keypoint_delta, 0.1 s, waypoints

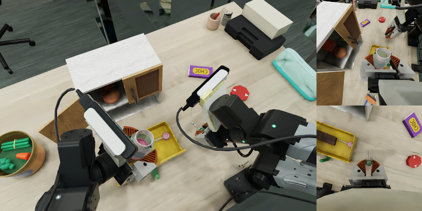R 150 608 221, -32 89 33, 70 -1 71, 25. L -46 531 153, 56 61 56, 67 8 -74, 63. Camera 659, 0 89 46, 100 0 0

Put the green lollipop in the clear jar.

R497488503502494515481494495 L500500500489498512511501488
